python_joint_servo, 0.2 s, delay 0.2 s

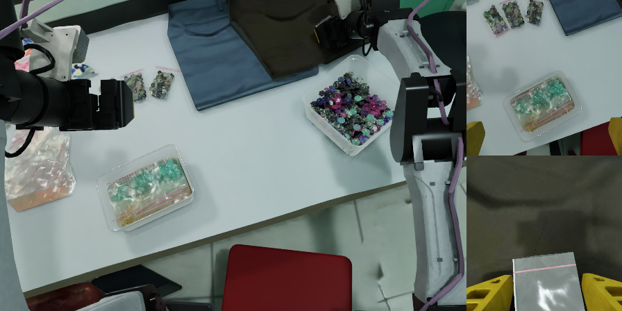R joints 4 159 139 -23 -25 -22, 673 -114 41, 63 47 -62, 60 -80 0, 52. L joints 14 77 96 -83 7 11, 274 276 315, 47 -1 -88, 1 -100 2, 94. Camera -4 -2 745, 42 13 -90, 5 -99 -12
right.servo_j([0.068, 2.776, 2.420, -0.403, -0.441, -0.381])
right.gripper.move(0.052)
left.servo_j([0.238, 1.336, 1.683, -1.444, 0.119, 0.189])
left.gripper.move(0.094)

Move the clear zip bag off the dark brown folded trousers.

right.servo_j([0.066, 2.776, 2.439, -0.441, -0.442, -0.385])
right.gripper.move(0.046)
